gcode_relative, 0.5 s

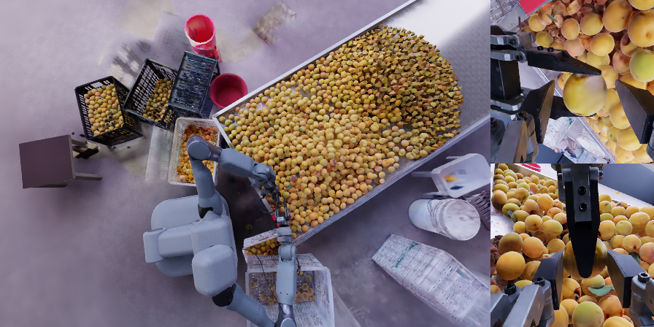R 406 168 153, 11 97 -23, 89 0 45, 37. L 405 168 149, 36 -60 -71, 23 80 -56, 55. Camera 197 291 1417, 3 11 -99, 98 -18 1

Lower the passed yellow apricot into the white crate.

T1 G91 G1 X0.0 Y0.0 Z0.0 A0.0 B0.0 C0.0 S32.0
T2 G91 G1 X-3.5 Y3.7 Z4.8 A1.0 B0.5 C-0.1 S59.6
